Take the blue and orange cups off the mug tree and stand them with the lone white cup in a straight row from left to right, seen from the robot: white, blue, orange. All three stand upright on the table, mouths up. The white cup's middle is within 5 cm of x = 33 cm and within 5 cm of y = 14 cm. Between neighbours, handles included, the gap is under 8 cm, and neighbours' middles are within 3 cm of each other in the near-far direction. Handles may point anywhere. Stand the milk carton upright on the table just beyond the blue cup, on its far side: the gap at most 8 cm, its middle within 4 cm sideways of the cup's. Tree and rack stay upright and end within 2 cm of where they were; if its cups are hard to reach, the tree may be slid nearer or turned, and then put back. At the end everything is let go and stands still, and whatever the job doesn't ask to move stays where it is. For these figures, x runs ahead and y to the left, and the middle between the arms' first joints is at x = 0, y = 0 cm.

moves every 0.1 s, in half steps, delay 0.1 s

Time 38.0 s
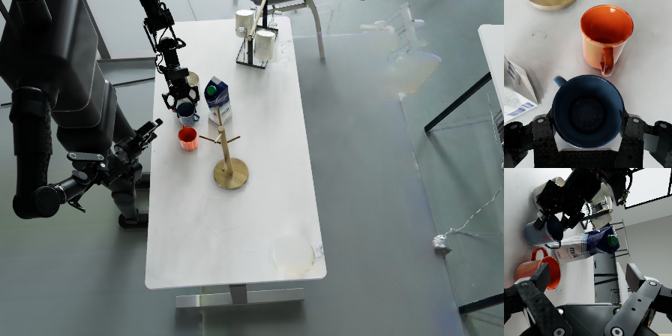C563 R425814456558526577540408500088e363758361 L441850490520578441406500467066e410754566

R500508494 L500504502
R500506496 L500504502
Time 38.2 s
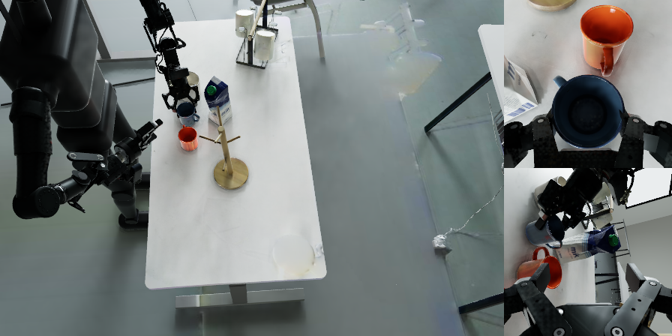C563 R425814455558526577540408501088e363758361 L441850490520578441406500467066e410754566

Re492504502 L500504504
L498504504
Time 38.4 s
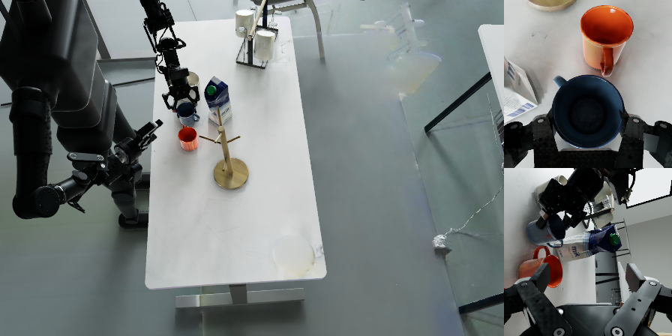C563 R426814455558527577540408502088e362758361 L441850490520578441406500467066e410754565

L498504504
L500504504
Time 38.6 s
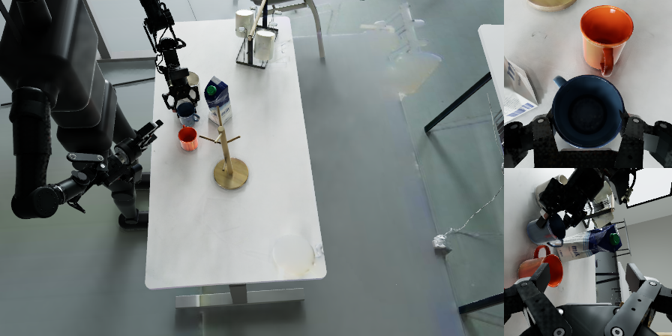C563 R426814455558527577540408501088e362758361 L441850490520578441406500467066e410754565

L500504504
L498504504502500500524
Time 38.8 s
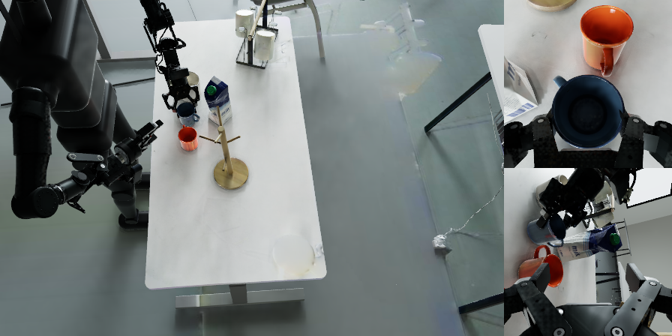C563 R426815455558527577540408501088e362758361 L441850490520578441406500467066e410754565

L498502504502500500524
L498496508502500500520
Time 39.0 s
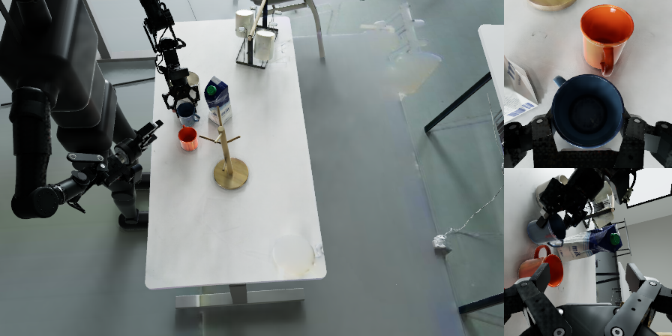C563 R425815455558527577540408502088e362758361 L441850490520579442406500467084e410754566

L497486510500500500505
L499466524
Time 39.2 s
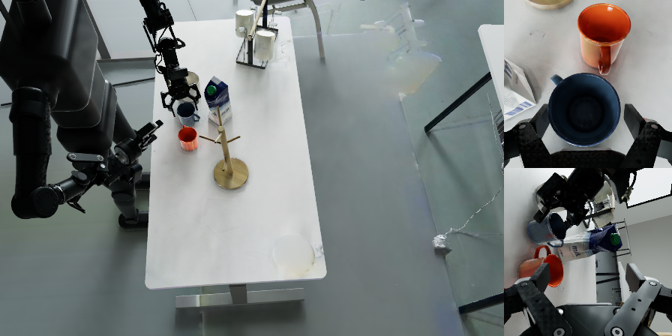C563 R425815455558527577540408502088e362758361 L440849491520579442405500467088e410753567

L496450534
L497434554500490500500
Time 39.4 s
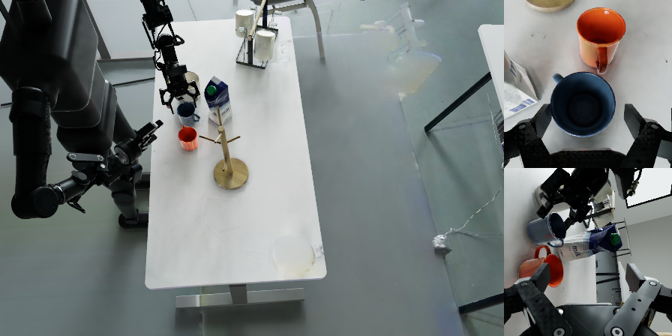C563 R425815455558527577540408502088e362758361 L439844493519579442405499468088e409750571

L496428568500482500500
L495428588500470502500
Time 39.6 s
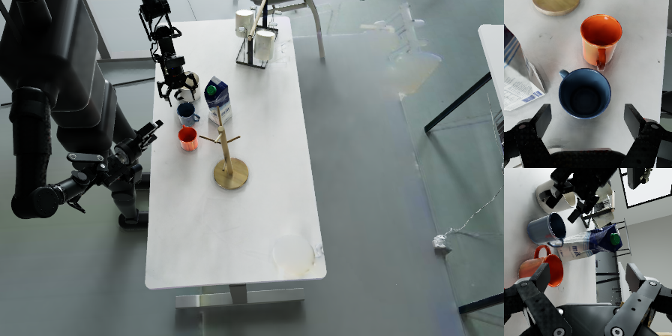C563 R425815455558527577540408502088e362758361 L438838499522579443407499462088e406744577

L494428602498460502500
L491438616500454500500
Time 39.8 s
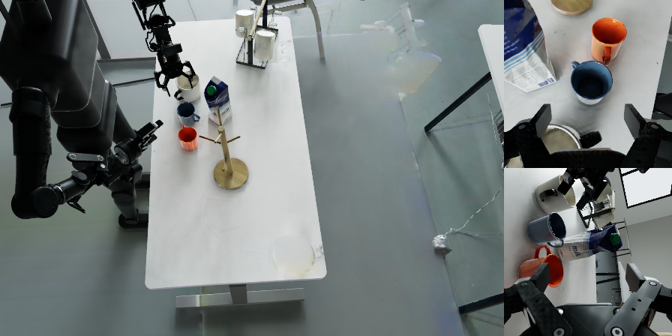C563 R425815455558527577540408502088e362758361 L437831509529579445413497451088e400738585

L491446622500450498500
L485456619500452496500
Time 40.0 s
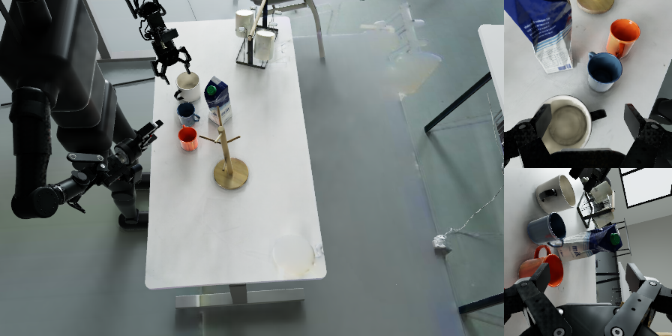C563 R425815455558527577540408502088e362758361 L436825520538578451423498437088e392734592

L481462617500454494500
L483472587500466496500
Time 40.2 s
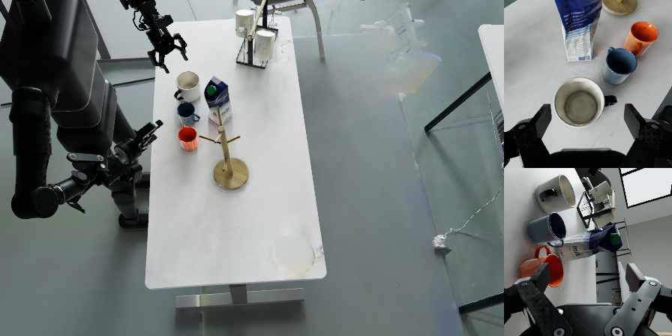C563 R425815455558527577540408502088e362758361 L434821531547577457433499425088e383730597

L488482561500476496500
L494490530498488498500
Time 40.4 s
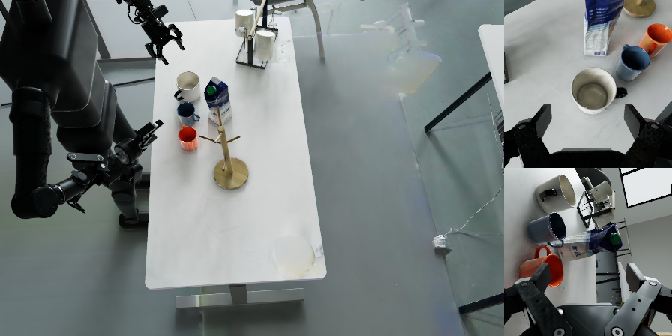C563 R425815455558527577540408502088e362758361 L433819537552576462440500420088e377727600

L495498512
hold
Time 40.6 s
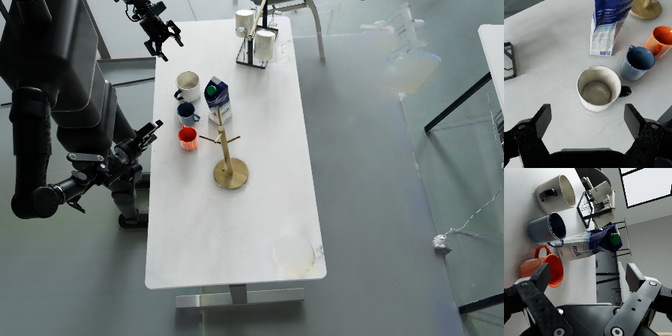C563 R425815455558527577540408502088e362758361 L432819538552576462441500419088e375727600

hold
hold
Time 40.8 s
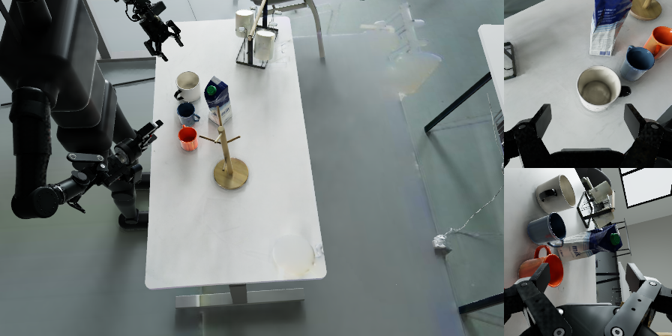C563 R425815455558527577540408502088e362758361 L432819538552576462441500419088e375727600

hold
hold
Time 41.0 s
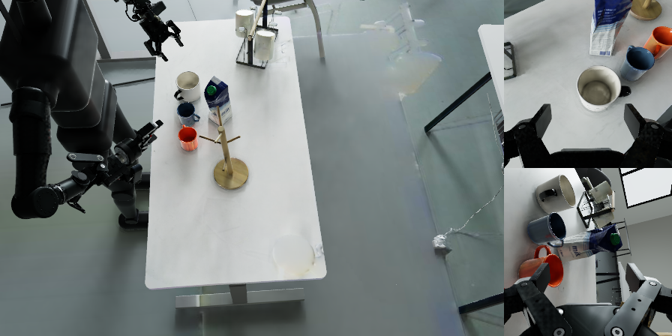C563 R425815455558527577540408502088e362758361 L432819538552576462441500419088e375727600

hold
hold
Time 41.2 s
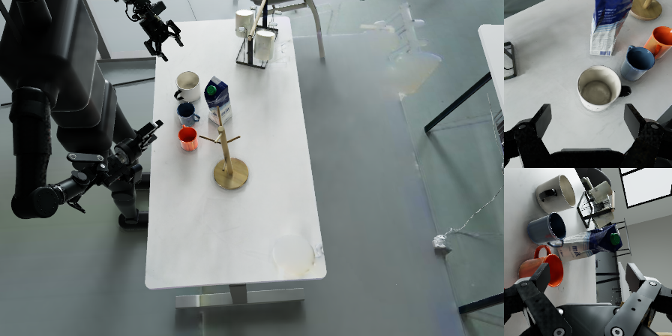C563 R425815455558527577540408502088e362758361 L432819539552576462442500419088e375727600

hold
hold
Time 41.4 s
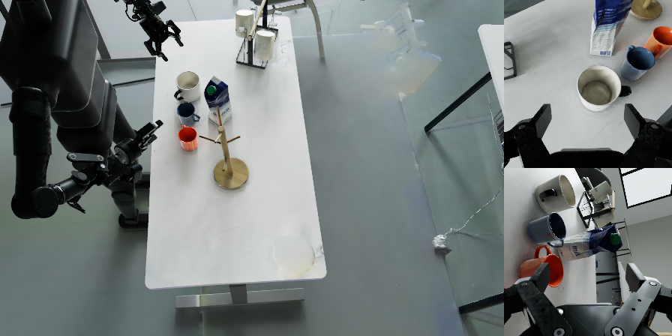C563 R425815455558527577540408502088e362758361 L432819539552576462442500419088e375727600

hold
hold
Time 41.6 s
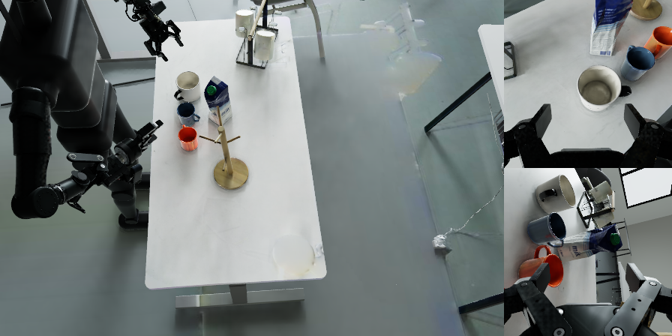C563 R425815455558527577540408502088e362758361 L432819539552576462442500419088e375727600

hold
hold
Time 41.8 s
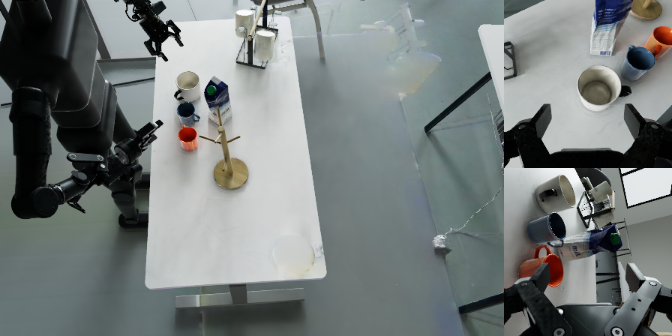C563 R425815455558527577540408502088e362758361 L432819539552576462442500419088e375727600

done
